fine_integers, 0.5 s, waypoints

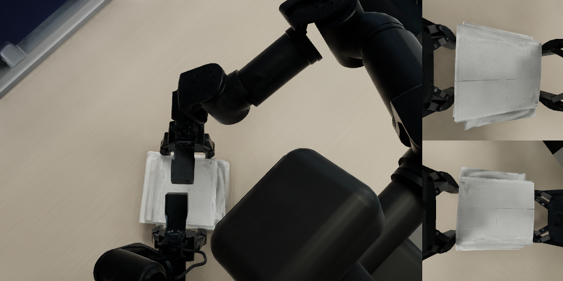R 304 -22 61, -19 20 -96, 73 69 0, 84. L 186 119 44, 19 -20 -96, -73 -68 0, 84. Camera 158 44 1168, 12 -12 -99, -70 -71 0
30374,-2200,6118,-11411,-26420,-1629,8366,18553,11905,4420,27602,-12014,3834,8378

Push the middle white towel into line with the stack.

30112,-7698,5890,-14140,-23564,-3120,8358,18355,16888,5342,25301,-15232,3955,8358
